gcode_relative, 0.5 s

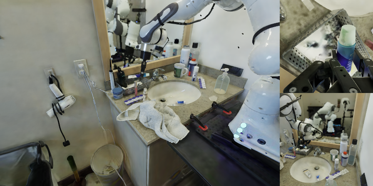R 666 106 108, -6 27 -96, -80 57 20, 33. Camera -99 616 512, 72 -46 -52, -55 -84 -1

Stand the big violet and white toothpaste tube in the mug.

G91 G1 X0.0 Y0.5 Z-1.5 A0.0 B0.0 C0.0 S0.0
